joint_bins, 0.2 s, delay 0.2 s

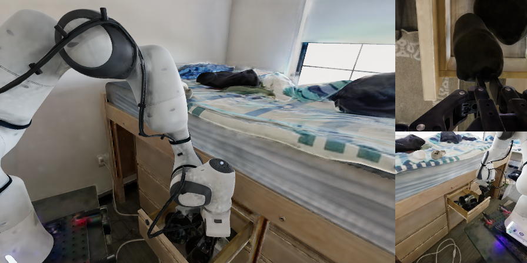R joints -13 40 -6 -125 13 164 45, 495 -186 -451, -2 2 -100, 97 23 -1, 13. Camera 201 -520 176, 50 77 -40, 85 -52 6

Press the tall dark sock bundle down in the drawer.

128 135 130 129 129 134 129 40
